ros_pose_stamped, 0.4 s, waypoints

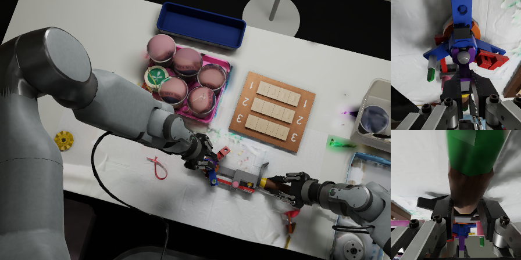R 335 -112 17, 4 71 -71, -100 5 0, 28. L 344 42 71, -3 -51 -86, 100 -6 0, 11. Camera 142 42 1317, 22 6 -97, 26 -97 0
right_pose: {position: {x: 0.3347, y: -0.1122, z: 0.0171}, orientation: {x: -0.636, y: 0.670, z: 0.262, w: 0.279}}
right_gripper: {position: 0.0277}
left_pose: {position: {x: 0.3436, y: 0.0421, z: 0.0707}, orientation: {x: 0.702, y: 0.661, z: -0.193, w: 0.182}}
left_gripper: {position: 0.0112}

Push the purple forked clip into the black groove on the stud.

right_pose: {position: {x: 0.3347, y: -0.1126, z: 0.0170}, orientation: {x: -0.636, y: 0.670, z: 0.262, w: 0.279}}
right_gripper: {position: 0.0000}
left_pose: {position: {x: 0.3442, y: 0.0537, z: 0.0680}, orientation: {x: 0.702, y: 0.662, z: -0.191, w: 0.180}}
left_gripper: {position: 0.0000}
